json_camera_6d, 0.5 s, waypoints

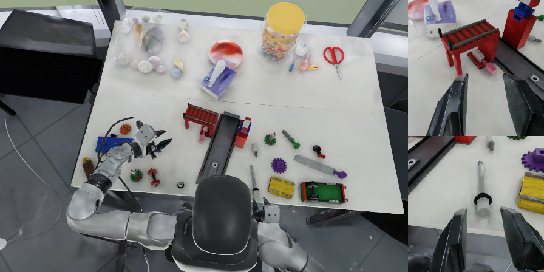R 190 222 940, -12 -67 73, 99 -5 12, 31. L -124 1 903, 73 -36 58, 60 73 -31, 31. Camera 993, 2 -39 -92
{"right": {"position": [0.190, 0.222, 0.940], "rotation": [0.039, -0.738, -0.674, 0.992, -0.054, 0.117], "gripper": 0.031}, "left": {"position": [-0.124, 0.001, 0.903], "rotation": [0.313, -0.574, -0.757, 0.605, 0.735, -0.307], "gripper": 0.031}}

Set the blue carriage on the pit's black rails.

{"right": {"position": [0.195, 0.226, 0.949], "rotation": [0.190, -0.849, -0.493, 0.960, 0.055, 0.274], "gripper": 0.031}, "left": {"position": [-0.124, 0.001, 0.903], "rotation": [0.311, -0.574, -0.757, 0.606, 0.734, -0.308], "gripper": 0.032}}
